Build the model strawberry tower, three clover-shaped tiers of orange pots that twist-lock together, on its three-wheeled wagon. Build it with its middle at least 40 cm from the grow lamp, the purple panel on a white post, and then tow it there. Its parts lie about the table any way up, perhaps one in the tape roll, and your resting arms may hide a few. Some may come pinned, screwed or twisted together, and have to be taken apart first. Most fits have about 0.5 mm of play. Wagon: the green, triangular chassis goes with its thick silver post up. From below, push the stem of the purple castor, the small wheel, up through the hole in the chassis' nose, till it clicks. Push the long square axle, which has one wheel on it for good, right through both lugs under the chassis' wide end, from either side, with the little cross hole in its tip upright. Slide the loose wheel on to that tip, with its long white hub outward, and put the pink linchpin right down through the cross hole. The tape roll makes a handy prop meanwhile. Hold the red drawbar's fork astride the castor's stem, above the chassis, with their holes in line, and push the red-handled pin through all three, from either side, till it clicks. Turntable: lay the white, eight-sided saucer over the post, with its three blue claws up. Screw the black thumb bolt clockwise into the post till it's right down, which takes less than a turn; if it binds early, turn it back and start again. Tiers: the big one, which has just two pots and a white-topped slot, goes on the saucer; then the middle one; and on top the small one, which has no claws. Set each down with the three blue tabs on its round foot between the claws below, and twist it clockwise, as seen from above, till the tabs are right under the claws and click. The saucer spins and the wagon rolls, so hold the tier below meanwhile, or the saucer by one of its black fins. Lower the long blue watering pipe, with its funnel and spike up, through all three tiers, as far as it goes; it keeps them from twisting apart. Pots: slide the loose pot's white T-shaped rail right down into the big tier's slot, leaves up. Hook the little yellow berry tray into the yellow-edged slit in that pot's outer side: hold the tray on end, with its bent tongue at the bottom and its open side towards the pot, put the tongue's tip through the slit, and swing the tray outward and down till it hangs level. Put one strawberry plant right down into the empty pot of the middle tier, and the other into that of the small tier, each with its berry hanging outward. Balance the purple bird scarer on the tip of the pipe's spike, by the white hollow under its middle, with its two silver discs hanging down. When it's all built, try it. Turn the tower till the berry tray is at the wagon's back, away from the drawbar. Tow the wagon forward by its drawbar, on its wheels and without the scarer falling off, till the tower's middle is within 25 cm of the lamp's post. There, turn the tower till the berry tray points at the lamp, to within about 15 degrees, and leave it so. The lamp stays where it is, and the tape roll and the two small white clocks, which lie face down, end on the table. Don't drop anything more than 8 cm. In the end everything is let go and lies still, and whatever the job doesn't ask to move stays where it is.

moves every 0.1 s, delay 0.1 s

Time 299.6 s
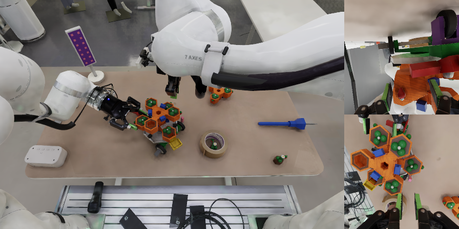C555 R503622364499600501520500598025e583548275 L468650348587525457544500590069e404551291

R533501543499485501500
R533500543500484501500
R534500542500484500500
R534505542500485500500
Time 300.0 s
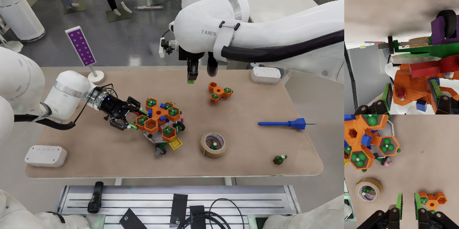C555 R519622382498600500497500600025e584550281 L468650348587525457544500590069e404551291

R534509543499485500500
R532518542500485500500
R530523540500485500500
R527532536500486500500
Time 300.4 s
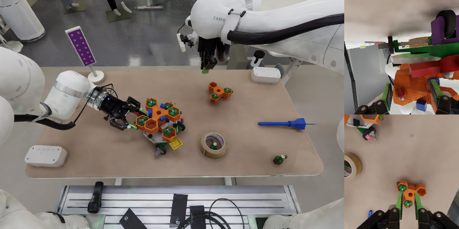C555 R534629398499600500475500597025e584554290 L468650348587525457544500590069e404551291

R526537535500487500500
R523541532500488500500
R520541528501490500500
R513536519501492499500
